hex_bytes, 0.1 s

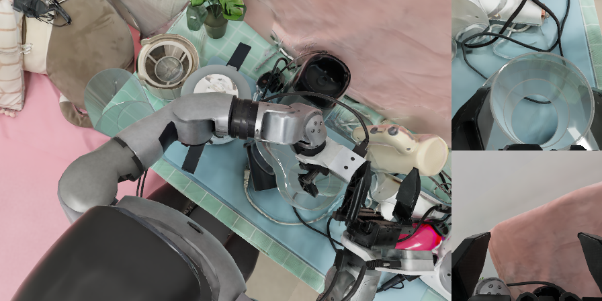R 215 419 50, 21 -39 90, 94 35 -6, 76. L 196 629 58, 42 76 -50, -68 -10 -72, 67. Camera 765, 0 98 19, 100 0 0

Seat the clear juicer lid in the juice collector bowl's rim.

8008008008008008000BB8047FF802800800800619
